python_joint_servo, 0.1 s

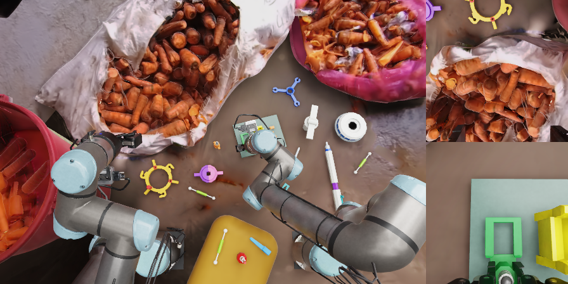R joints -42 -99 -131 -32 85 -146, 421 -62 33, 16 4 -99, 24 -97 0, 21. L joints 73 -127 112 -103 -81 -16, 369 361 424, 50 0 -87, -1 100 0, 88. Camera 139 92 1265, 24 0 -97, 0 -100 0
right.servo_j([-0.725, -1.730, -2.291, -0.551, 1.476, -2.541])
right.gripper.move(0.021)
left.servo_j([1.270, -2.224, 1.949, -1.797, -1.422, -0.273])
left.gripper.move(0.088)

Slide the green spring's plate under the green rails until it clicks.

right.servo_j([-0.738, -1.747, -2.269, -0.553, 1.477, -2.553])
right.gripper.move(0.000)
